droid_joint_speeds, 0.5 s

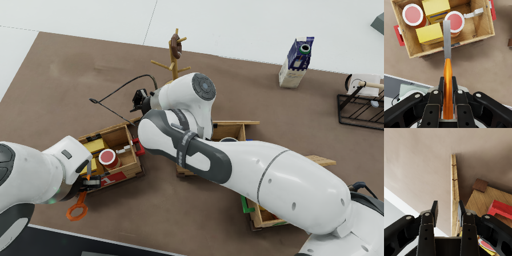R joints 35 40 16 -81 27 152 76, 531 264 128, 10 64 -76, -75 -45 -49, 34. L joints -26 -61 -4 -161 3 108 -42, 263 303 215, 17 5 -98, 27 -96 0, 15. Camera 147 0 880, 44 9 -89, 19 -98 -1

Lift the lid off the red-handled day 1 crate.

[0.15, -0.76, -0.36, -0.70, -0.35, -0.15, 0.81, 0.61, -0.41, 0.95, 0.39, 0.71, 0.15, -0.13, 1.56, 1.00]
